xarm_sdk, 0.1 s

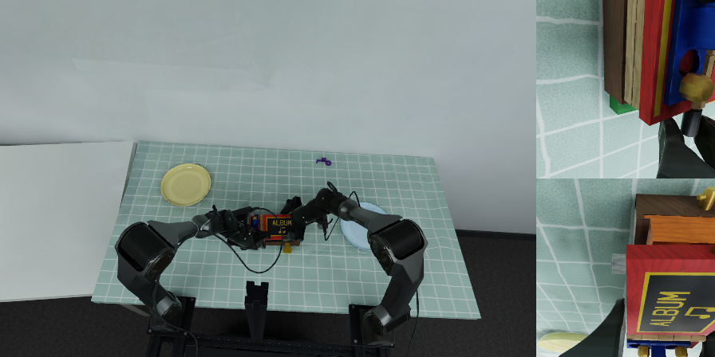R 275 -30 66, -1 50 -87, -100 -7 -3, 86. L 205 52 57, 5 -48 -88, 3 -88 48, 21. Camera -141 30 1025, 53 1 -85, 6 -100 3
right.set_servo_cartesian([274.8, -29.7, 66.2, -178.1, 29.9, -84.8])
right.set_gripper_position(732)
left.set_servo_cartesian([205.3, 52.0, 57.3, 151.3, -1.5, 3.0])
left.set_gripper_position(176)

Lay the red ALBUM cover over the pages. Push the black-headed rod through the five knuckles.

right.set_servo_cartesian([268.1, -29.6, 64.4, -179.3, 29.6, -84.4])
right.set_gripper_position(626)
left.set_servo_cartesian([189.2, 50.1, 58.6, 150.9, 1.0, 2.1])
